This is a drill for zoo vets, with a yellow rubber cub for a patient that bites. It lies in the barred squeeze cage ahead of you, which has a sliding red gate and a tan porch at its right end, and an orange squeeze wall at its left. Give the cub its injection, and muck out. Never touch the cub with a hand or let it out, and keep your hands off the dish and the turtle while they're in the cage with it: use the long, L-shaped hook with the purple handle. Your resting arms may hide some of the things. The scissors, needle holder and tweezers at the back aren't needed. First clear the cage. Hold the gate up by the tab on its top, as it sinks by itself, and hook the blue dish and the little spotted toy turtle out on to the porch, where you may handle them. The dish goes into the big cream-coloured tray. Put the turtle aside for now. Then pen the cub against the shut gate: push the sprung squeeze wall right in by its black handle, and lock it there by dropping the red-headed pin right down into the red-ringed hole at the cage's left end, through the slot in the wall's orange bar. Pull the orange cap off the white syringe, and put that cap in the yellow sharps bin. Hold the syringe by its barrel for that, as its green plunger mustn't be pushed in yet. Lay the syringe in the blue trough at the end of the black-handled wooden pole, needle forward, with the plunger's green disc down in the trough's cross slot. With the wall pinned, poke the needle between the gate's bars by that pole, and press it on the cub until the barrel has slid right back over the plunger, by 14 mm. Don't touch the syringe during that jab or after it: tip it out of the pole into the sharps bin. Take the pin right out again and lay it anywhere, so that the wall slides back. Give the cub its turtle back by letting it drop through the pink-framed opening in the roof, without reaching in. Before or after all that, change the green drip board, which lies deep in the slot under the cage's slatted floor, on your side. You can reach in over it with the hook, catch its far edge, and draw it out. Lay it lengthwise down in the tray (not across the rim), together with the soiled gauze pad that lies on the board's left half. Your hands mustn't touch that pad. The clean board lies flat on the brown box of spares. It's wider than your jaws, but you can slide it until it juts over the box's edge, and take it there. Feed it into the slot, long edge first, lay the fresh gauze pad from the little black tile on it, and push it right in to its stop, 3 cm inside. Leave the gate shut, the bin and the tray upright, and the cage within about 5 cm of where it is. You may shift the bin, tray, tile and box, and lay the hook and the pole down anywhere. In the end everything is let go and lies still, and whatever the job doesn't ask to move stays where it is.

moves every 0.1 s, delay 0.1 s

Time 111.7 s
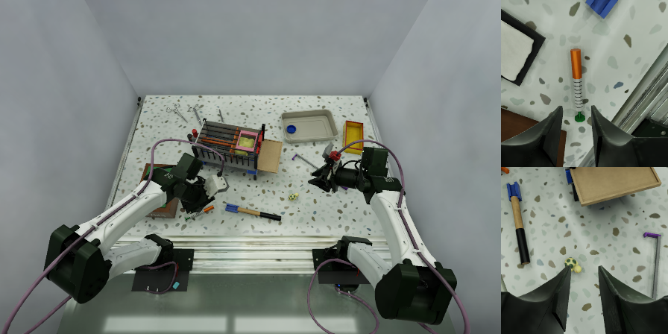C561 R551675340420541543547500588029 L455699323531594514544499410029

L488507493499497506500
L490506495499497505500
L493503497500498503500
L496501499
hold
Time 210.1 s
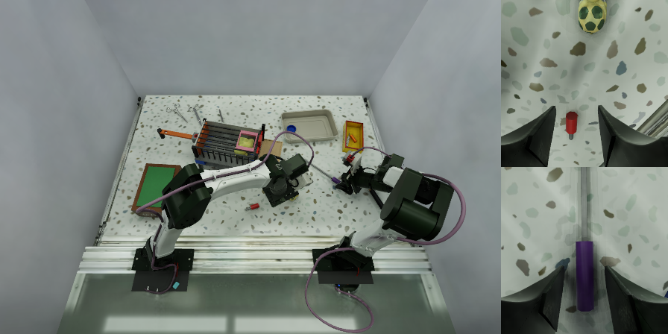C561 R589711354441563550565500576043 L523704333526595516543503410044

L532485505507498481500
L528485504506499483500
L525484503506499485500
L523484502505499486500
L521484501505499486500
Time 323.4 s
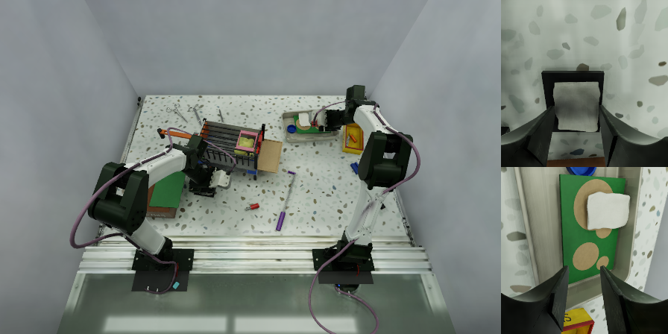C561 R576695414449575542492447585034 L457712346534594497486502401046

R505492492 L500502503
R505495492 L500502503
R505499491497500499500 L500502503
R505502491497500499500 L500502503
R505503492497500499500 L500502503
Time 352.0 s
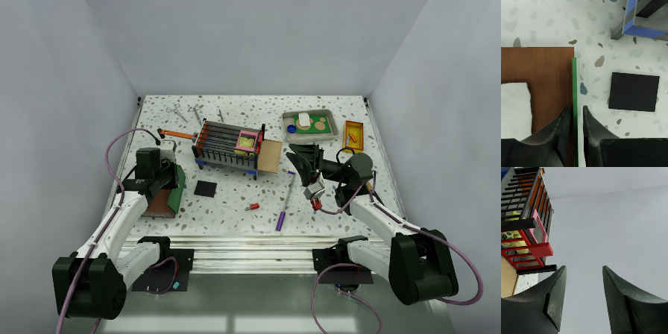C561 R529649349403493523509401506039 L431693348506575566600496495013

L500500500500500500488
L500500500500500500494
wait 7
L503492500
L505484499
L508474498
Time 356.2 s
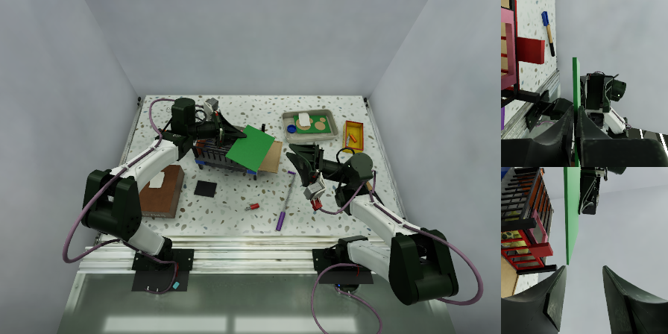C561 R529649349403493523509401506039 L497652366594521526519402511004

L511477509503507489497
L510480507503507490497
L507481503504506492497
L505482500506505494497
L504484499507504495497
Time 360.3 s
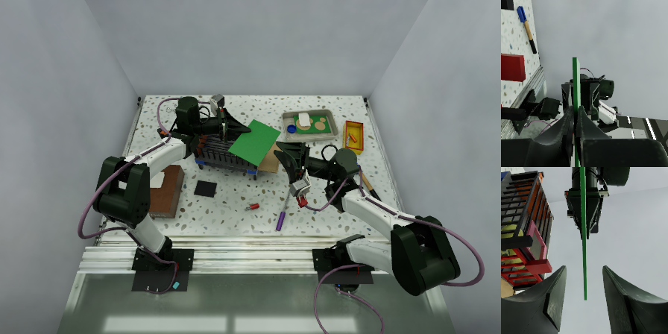C561 R518649351403494523508401507039 L500650369597510521509401508004

R489498503
R489498502
R491498501
R491497500
R491497500
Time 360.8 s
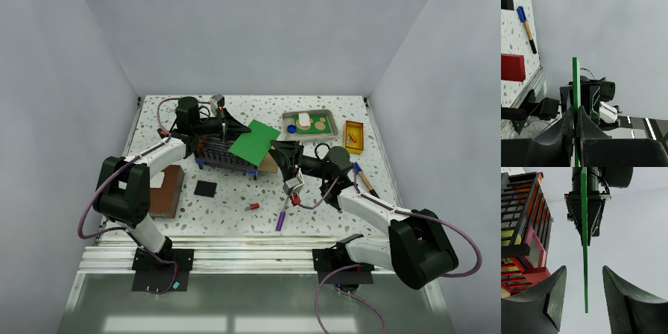C561 R515649352403494524508401508039 L500650369597510521509401508004

R489496501
R491497500
R494497499
R497497498
R497497498
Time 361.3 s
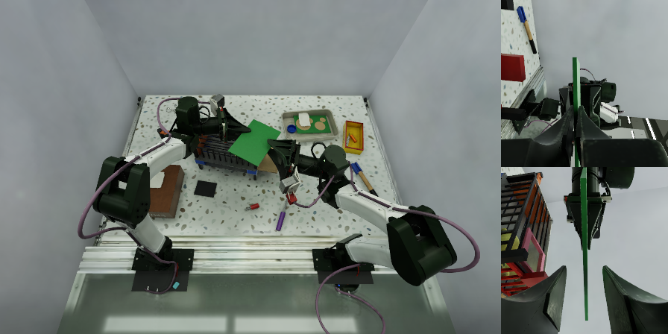C561 R513649353403494525508401508039 L500650369597510521509401508004

R497497497
R497497497
R497497497
R498497498
R499498499
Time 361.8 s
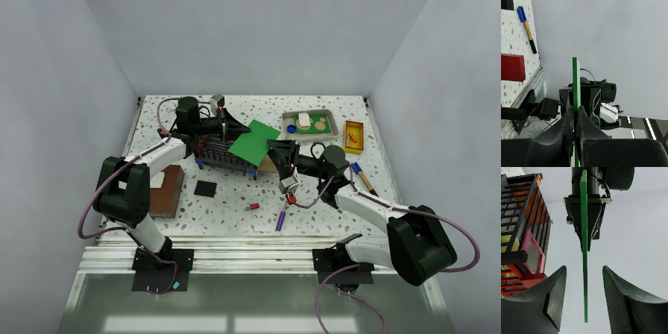C561 R512649353403494524508401507039 L500650369597510521509401508004

hold
hold
hold
R500499499500500500471
R500499499500499500471
R500499500500500500477
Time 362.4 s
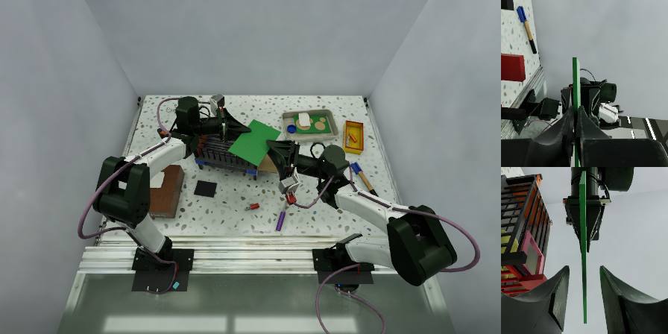C561 R512648353403494524508401507012 L500650369597510521509401508004

hold
hold
hold
hold
R500500499500500500491
R500500499500500500491
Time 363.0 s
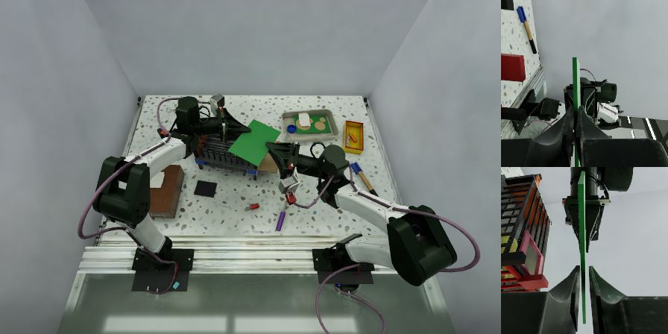C561 R512648353403494524508401507005 L500650369597510521508401508004

R500500499500500500495
hold
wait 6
L500500500500501500527
L500501500500501500527
L500500500500501500524
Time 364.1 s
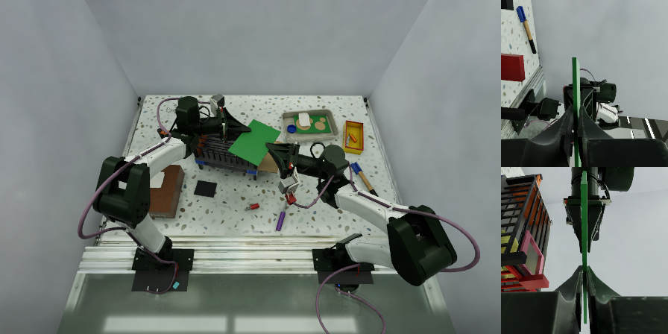C561 R512649352403494524508401507004 L500650370597510521508401508028

R501498500
R502498501 L500502499
R502499501 L500502499
L499502499
L500502500
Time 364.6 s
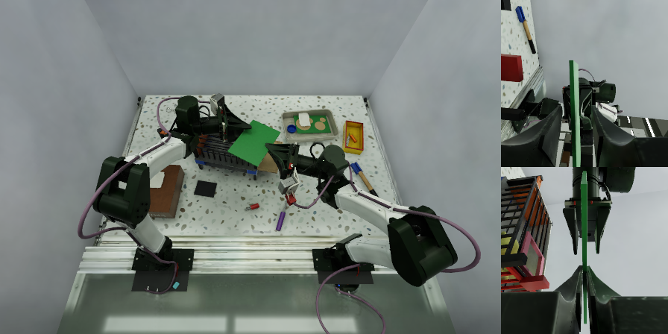C561 R512648352403494524508401507004 L500650369597510520508401508030

L500502500
L488501499
L476500498500499500500
L465503494501498503525
L457505490502496505525
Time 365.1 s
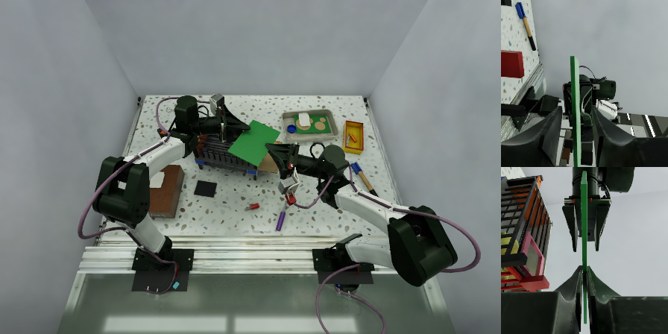C561 R512648352403494524508401507004 L496649370598510520508401507037

L458516481505495511518
L462529475505494517500
L465540474505493521500
L464548476504492524500
L472544483501493520500
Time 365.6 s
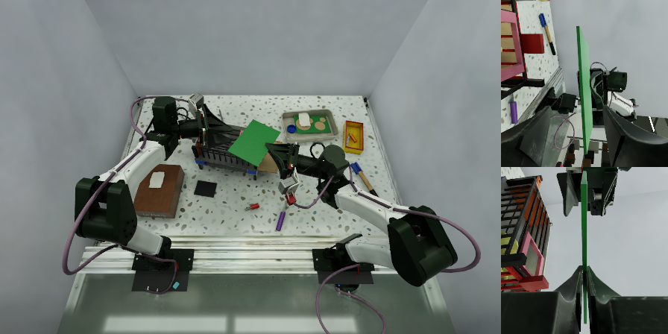C561 R512648352403494524508401507004 L483650364594519528521402497054

R486503495500505500497 L470545486500493521500
R472506490500512500497 L468545486499493522500
R472507491500513500497 L470540488499494519500
R473511489500518498497 L466536488499494520500
R480512494501524497497 L464535487500494522500
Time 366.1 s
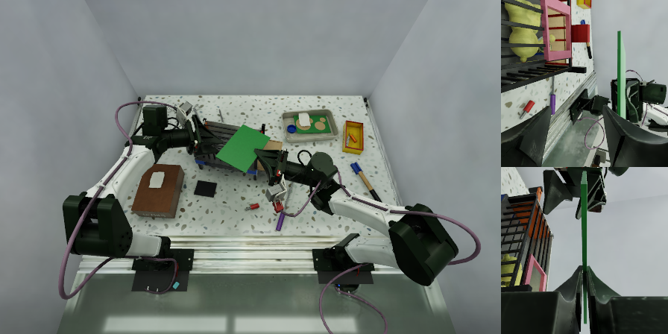C561 R502649346404493525509401507004 L473659360586537536542409494054

R486511499501524497497 L469532489499495519500
R482514493500524495497 L464528489500495521500
R483517496499527494497 L461527489500496523500
R488517501499524494497 L467522491500496520500
R483513498500524495497 L462520491500496522500
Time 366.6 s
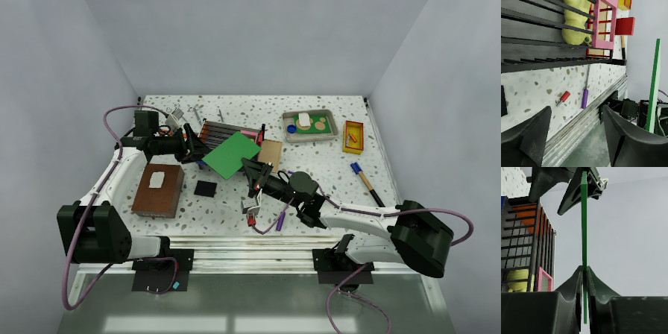C561 R491652339410496544508400506004 L462667357573555540561421495054

R484502502502527497497 L459519490501497524500
R481496500504530499497 L451520490501497527500
R478495493504529500497 L447521489501497528500
R490492499504524502497 L460517489500498522500
R496493502504526503497 L459518488499499522500
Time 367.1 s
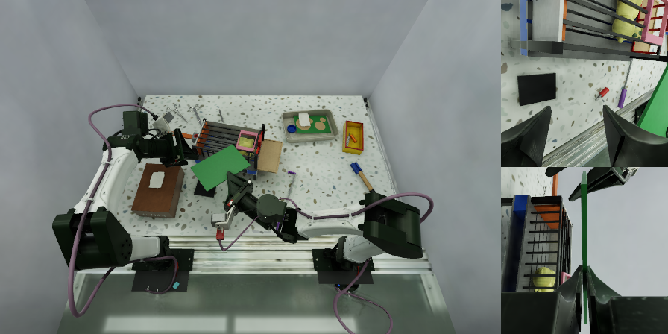C561 R480660333423503563500400506004 L448672355556570544580440495054

R498495500503526503497 L457518488499499523500
R496494499503522503497 L463516491499499520500
R493502492502520502497 L459517491499499521500
R495506492501521502497 L457519490500499523500
R496504495501519502497 L462517491499499520500
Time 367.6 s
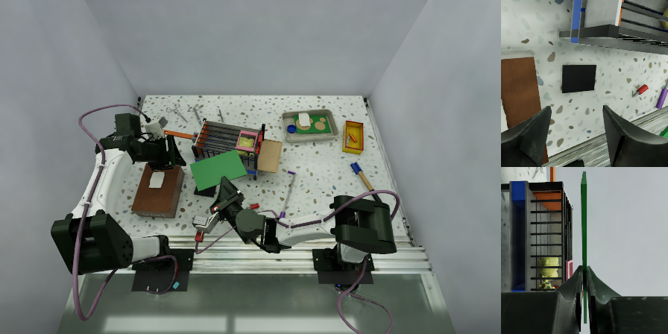C561 R477662332440502580501400504004 L436677353539580545591460494054

R494511493501520501497 L459521489499499521500
R496515493500521500497 L458527487498499522500
R496513494500519501497 L462528486497498519500
R495521495500519499497 L458530487498498521500
R496526496500520499497 L456528490499498522500
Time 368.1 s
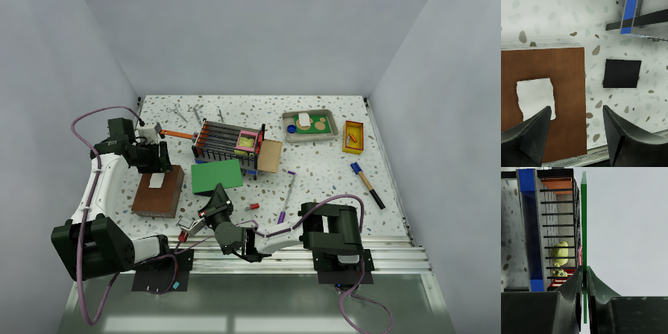C561 R473669329458502591502400503004 L423681350520586547598481493054

R496524498500518500497 L460525492500498520500
R497531502499518499497 L471519494499498515500
R498534505499518499497 L482513496500498509500
R497529507499517500497 L489510497500498506500
R498530510500515500497 L492510496499498503500
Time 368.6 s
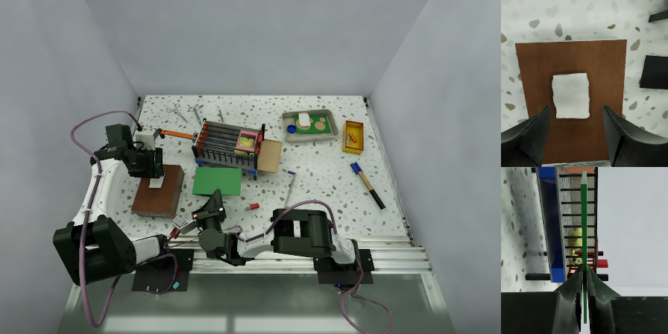C561 R470681330478503598502400503004 L414686349505588548600498492054

R501527510500512499497 L494510495498497503500
R502523512500511499497 L494510494498497502500
R502520512500510499497 L496509494498497501500
R502514510500508499497 L497506496
R502511510500506499497 L498502499
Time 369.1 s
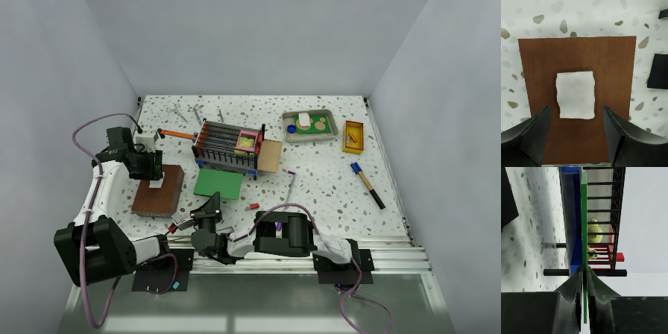C561 R469690333488503599502400503004 L412688348503589546600500494054

R502509510500504499497
R502508511500504499497
R502508512500503499497
R501508512500503498497
R501508510500502498497
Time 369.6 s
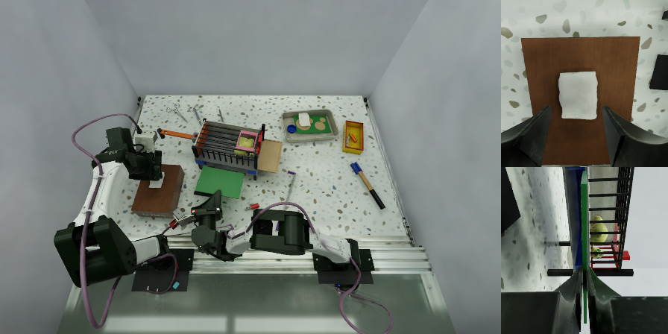C561 R471691335492502600503400503004 L412688348502588547600501494054

R499507508
R498506505
R498505504500500497497
R497504503500500497497
R497504503500500497497
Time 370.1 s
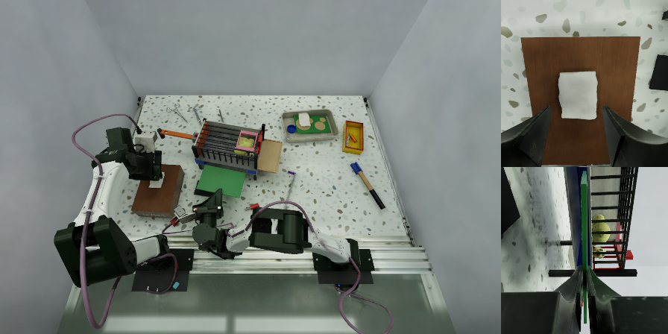C561 R471692337493502600504400502004 L412688348502588547600501495054

R498504503499500496497
R498504503499501496497
R499503503499501496497
R499502502
R500503500
